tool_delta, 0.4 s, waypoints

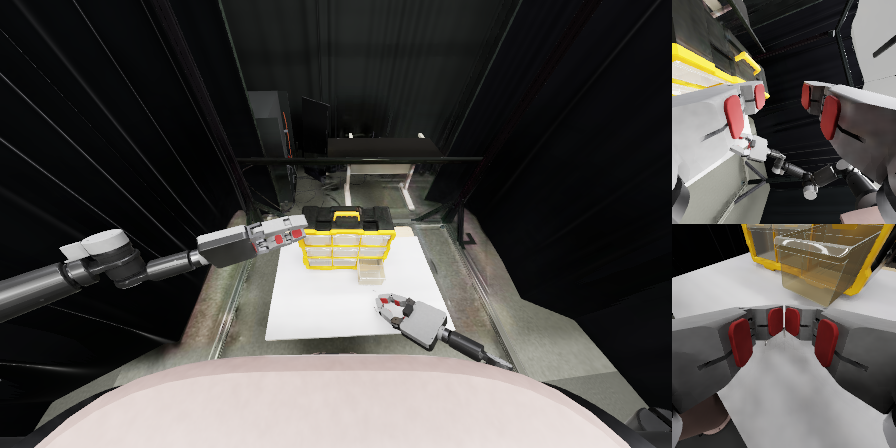R 191 853 300, -63 50 59, 72 9 69, 9. L -102 448 380, 89 8 44, 21 -95 -24, 61. Base. Camera 890, 0 75 66, 100 0 0

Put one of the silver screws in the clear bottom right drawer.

R495501502499499501501 L500500500500500500499 B500500500
